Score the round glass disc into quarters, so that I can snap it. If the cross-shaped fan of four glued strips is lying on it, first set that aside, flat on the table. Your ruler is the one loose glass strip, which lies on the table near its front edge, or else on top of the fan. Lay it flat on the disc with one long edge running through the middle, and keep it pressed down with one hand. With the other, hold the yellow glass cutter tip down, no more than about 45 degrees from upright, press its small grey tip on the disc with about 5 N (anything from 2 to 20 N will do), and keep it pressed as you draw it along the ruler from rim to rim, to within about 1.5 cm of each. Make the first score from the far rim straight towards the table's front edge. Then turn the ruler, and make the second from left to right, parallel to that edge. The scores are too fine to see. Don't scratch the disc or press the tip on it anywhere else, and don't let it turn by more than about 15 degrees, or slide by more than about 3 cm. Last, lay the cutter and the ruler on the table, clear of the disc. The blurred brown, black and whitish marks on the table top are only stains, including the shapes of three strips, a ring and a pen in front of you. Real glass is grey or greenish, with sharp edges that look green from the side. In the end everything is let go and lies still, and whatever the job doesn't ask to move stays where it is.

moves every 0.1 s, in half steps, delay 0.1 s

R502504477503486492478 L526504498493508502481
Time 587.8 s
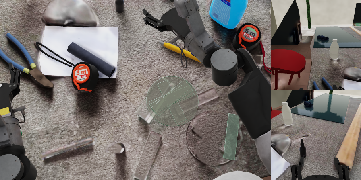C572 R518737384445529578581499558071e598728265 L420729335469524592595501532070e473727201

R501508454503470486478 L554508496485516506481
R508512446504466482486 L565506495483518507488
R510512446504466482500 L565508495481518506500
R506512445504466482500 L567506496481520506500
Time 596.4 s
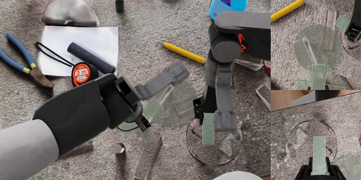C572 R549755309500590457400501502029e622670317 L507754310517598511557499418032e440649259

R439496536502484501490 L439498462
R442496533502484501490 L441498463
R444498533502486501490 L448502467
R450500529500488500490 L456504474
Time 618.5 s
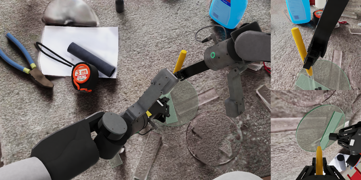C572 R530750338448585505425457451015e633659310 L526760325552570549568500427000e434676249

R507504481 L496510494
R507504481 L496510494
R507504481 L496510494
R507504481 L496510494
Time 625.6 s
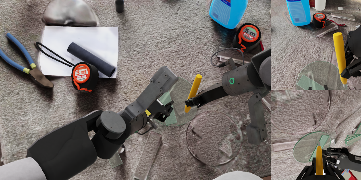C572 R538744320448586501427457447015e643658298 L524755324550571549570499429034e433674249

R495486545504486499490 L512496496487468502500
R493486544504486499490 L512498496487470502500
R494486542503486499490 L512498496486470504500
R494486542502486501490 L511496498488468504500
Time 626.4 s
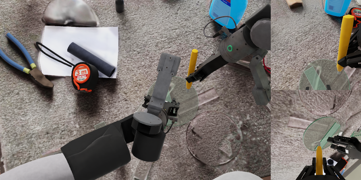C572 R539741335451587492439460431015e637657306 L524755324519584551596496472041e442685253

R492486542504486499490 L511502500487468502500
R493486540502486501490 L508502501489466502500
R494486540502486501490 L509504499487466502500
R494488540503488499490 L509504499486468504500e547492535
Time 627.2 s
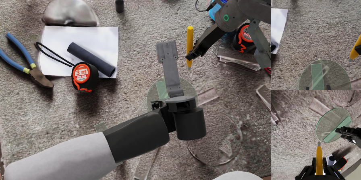C572 R538738348455588485453462420015e628655314 L525756323494592538598499518041e459687264

R495492515502494501490e483478511 L499512502e506482513
R494492517502494501490e481476512 L500516500e503484510
R493488519502494501490 L499514502
R493490519502494501490 L502516501
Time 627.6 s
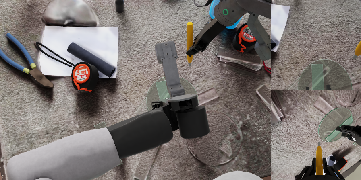C572 R539737351456588483456463418015e626653316 L525759323492593537598500521041e460684266

R495494513 L503512499
R493494508 L503506499
R494494504e495490502
R493494502
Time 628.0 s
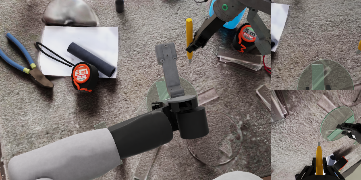C572 R539737353457589483457463418015e624652317 L525760323492593537598500521041e461685266

R494494504
R492494504
R495496502
R495494502
R495494502
R495494502
R495496502
R495496502
R495496502
R496496501
R496496501
R495496502
R496496501
R496496501
R496496501
R496496501
R496496501 L500502500498500499473
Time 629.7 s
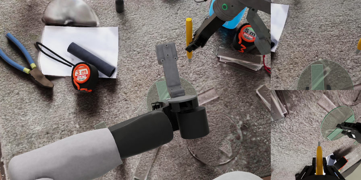C572 R538736353457589483457463417015e624651317 L525760323492592537598500521041e461685266

R497498501 L500502500498500499473
L501502498500500500482
L501500498500502500486
L501500498500502500486
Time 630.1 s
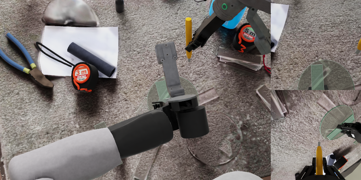C572 R538736353457588483457463417015e623651317 L525760323492592537598500521029e461685266

L499500497498500499486
hold
hold
hold
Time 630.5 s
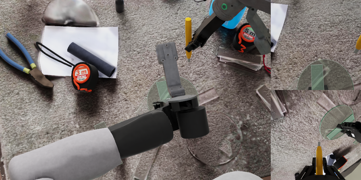C572 R538736353456588483458463417015e623651317 L525760323493593537598499521029e461685266

hold
L498490499500502500490
L498480499
L499480502502514501490
L502484505502526501490
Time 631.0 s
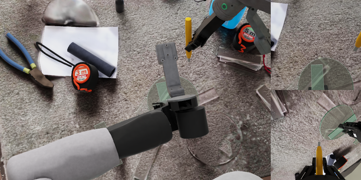C572 R538736353456588483458463417015e623651317 L525759322494593536598499518029e460684266

L501490504502532501490
L502492505504536501490
L501494504504536501490
L501494504502536501490
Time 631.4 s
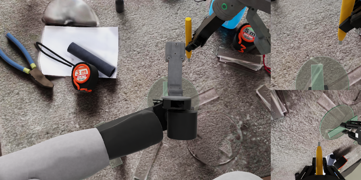C572 R538736353456588483458463417015e623651317 L527758322503593537600499494029e455680265

L499494504502536501490
L498494506504536501490
L501494504503536503490
L501494504501536503490
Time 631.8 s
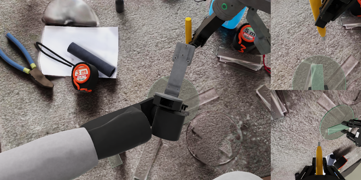C572 R538736353456588483458463417015e623651317 L528758322513593534594499467029e451676264

L501494504502536501490e486492493
L497494508504534501490e484494490
L503494503503534499490
L503494503502534501490
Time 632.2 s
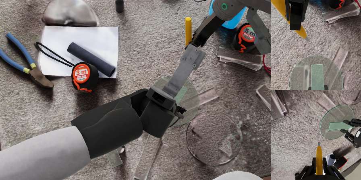C572 R538736353456588483458463417015e623651317 L529758321522593530582499443029e448674263

L498496506501534503490
L500494506504536501490
L500494506504536501490
L501496504502536501490
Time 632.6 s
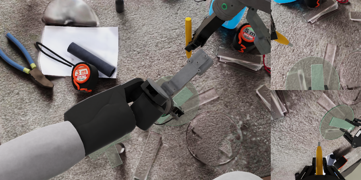C572 R538736353456588483458463417015e623651317 L530758320530593523564498423029e448668264

L502494507504536501490
L502494507503536503490
L502494505503536503490e513476511
L502496507504536501490e512484508
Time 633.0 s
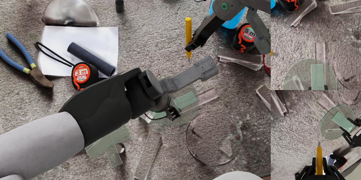C572 R538736353456588483458463417015e623651317 L531758320535593514541499409029e449662266

L502500505502528501490
L502504507502522501490
L502506505502512501490
L500510506
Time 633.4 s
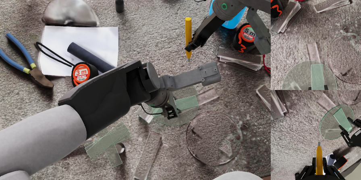C572 R538736353456588483458463417015e623651317 L531758320537593508524498403029e452660268

L502508505e499520497
L503504503e497518497
L503498503
L501496504
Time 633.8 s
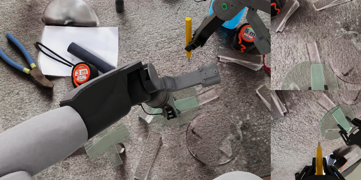C572 R538736353456588483458463417015e623651317 L531760320537593508523499403029e452662268

L501496504
L501496504
L501496504
L501496504
L501498504
L501498503
hold
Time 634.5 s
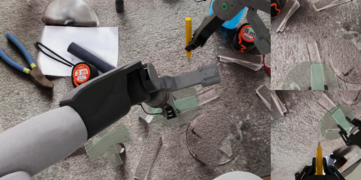C572 R538736353456588483458463417015e623651317 L531760320537593508523499403029e452662268

hold
L501498503502500501514
L501498503502500501513
L500500500500502500511
hold
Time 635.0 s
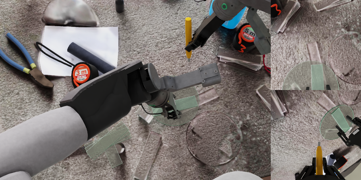C572 R538736353456588483458463417015e623651317 L532760320537593509523500403040e452662268

hold
hold
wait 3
L502484501
L500470500
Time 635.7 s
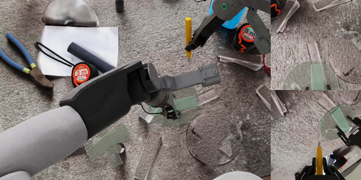C572 R538736353456588483458463417015e623651317 L531759320536593508523500403041e452661268

L502476501
L499490502
hold
hold
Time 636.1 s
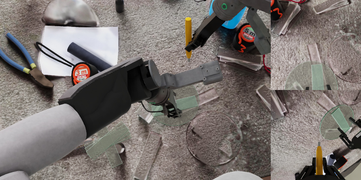C572 R538736353456588483458463417015e623651317 L531756321536593508522500403041e451660267

R480504485 L500500500510488497460
R459508471 L500500500521478495460
R449512457 L503502491524476491471
R452512456 L506502489522478491491
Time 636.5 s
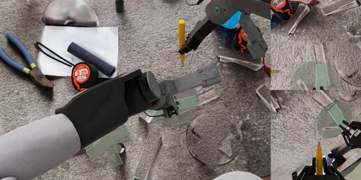C572 R533737350456588484457464417015e622651318 L531756322536590523532511406004e447664264

R452512456 L504502489522478491500
R451512458e471490515 L503502491522476491500
R453514458e469488515 L506504489522476491500
R456512462 L505504491522478491500
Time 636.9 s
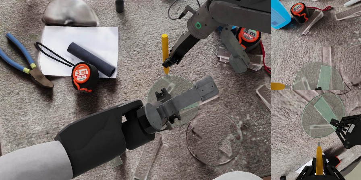C572 R522739342456588483457463418015e617651321 L531755323535582546549526417000e441674257

R456510462 L505504491522478491500e497574461
R459512460 L503504492523476493500e503576461
R470514464 L506508487522476491500
R478516467 L506506489522476491500
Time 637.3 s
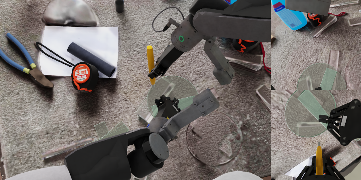C572 R514741336456588484457464417015e612651323 L531755323529569566564538433000e441688250

R486518472 L501510490522476493500
R492518474 L506508489522478493500
R498512482 L508508490512488496500
R503512484 L507518492
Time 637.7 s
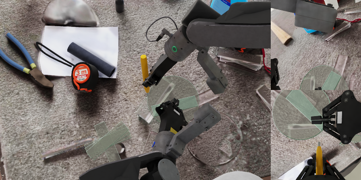C572 R511743332456588484458464417015e610652324 L531755322520556580575544450000e445698245

R505514487 L500516500
R507516486 L501518498
R510514489 L501514496
R510514489 L500512494
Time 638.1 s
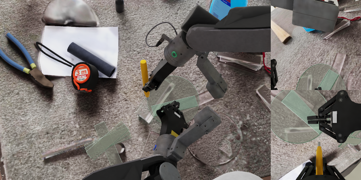C572 R511745329456588483458463417015e610652324 L531758322520555581575544451000e446700245

R510514489 L500512494
R510512491 L499512496
R508508496 L499510496
R504504499 L498510495
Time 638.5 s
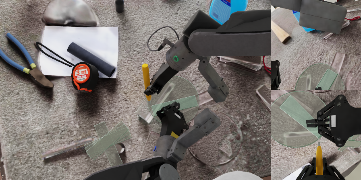C572 R512747328456588483458463417015e610653324 L531759322520555581576544452000e446700245

R504504499 L498510495
R504504499 L498510495
R504502499 L498510495
R504502499 L498510495
R504502499 L498508495
R503502499 L499508496
R503502499 L499508496
R503502499 L499508496
R503502499 L498508495
R503502499 L498508495
L499508496
L499508496
L498508495
L498508495
R502506501 L499508496
R502512501 L499508496
R502514501 L498508495
R499514502 L498508495
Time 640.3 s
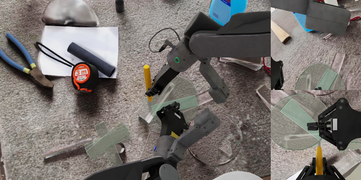C572 R513749328456588483458463417015e611654324 L531759322520554581576544452000e446700244

R499514502 L499508496
R498508499 L499508496
R500508500 L499508496
R500506500 L498508495
